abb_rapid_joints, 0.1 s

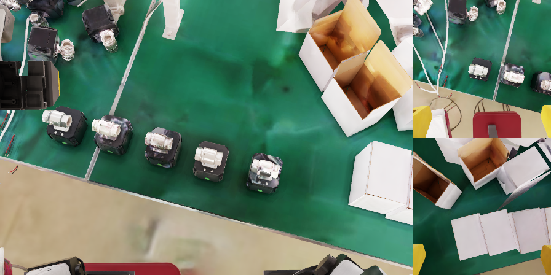R joints -43 76 98 -83 -5 -11, 217 -408 328, 43 -26 -87, -49 -87 1, 94. L joints 13 78 98 -82 7 11, 283 273 322, 48 -1 -87, 0 -100 1, 91. Camera -11 4 864, 36 -2 -93, -1 -100 2
T_ROB_R: MoveAbsJ [-42.8,76.1,98.3,-82.6,-5.2,-11.4], vmax, fine, tool0;
T_ROB_R: g_MoveTo 93.7;
T_ROB_L: MoveAbsJ [12.6,77.6,98.1,-82.4,7.3,11.1], vmax, fine, tool0;
T_ROB_L: g_MoveTo 91.1;

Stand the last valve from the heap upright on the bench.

Stop;
